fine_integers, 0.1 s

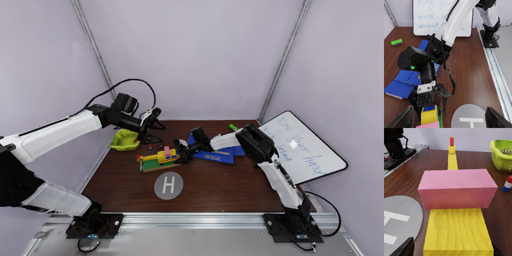R 306 101 57, -24 91 -35, 97 25 -2, 74. L 254 133 278, 3 -88 -47, -100 -4 1, 79. Camera -171 0 651, 78 1 -63, 0 -100 -1
30599,10063,5740,-12505,-15906,-8420,7422,25350,13344,27758,15920,-15286,9543,7911

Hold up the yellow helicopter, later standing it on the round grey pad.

30887,11552,6529,-12331,-15896,-8808,7463,25368,13342,27732,15922,-15290,9552,7916
